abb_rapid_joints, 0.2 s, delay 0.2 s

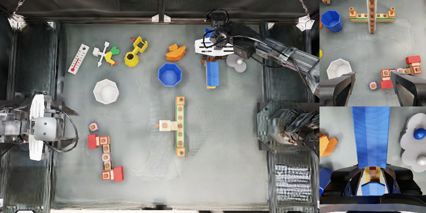R joints -44 14 18 0 57 46, 258 -188 58, 0 0 -100, 0 -100 0, 31. L joints -5 -48 39 4 63 -6, -6 236 270, 0 -58 -81, -100 0 0, 55. Camera -8 10 864, 10 -1 -100, 1 -100 1
T_ROB_R: MoveAbsJ [-43.6,13.6,17.6,0.4,57.2,46.2], vmax, fine, tool0;
T_ROB_R: g_MoveTo 31.4;
T_ROB_L: MoveAbsJ [-5.0,-48.1,39.0,4.1,63.3,-6.4], vmax, fine, tool0;
T_ROB_L: g_MoveTo 55.3;

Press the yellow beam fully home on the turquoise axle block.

T_ROB_R: MoveAbsJ [-42.9,12.2,17.8,0.4,58.2,46.3], vmax, fine, tool0;
T_ROB_R: g_MoveTo 17.1;
T_ROB_L: g_MoveTo 55.2;
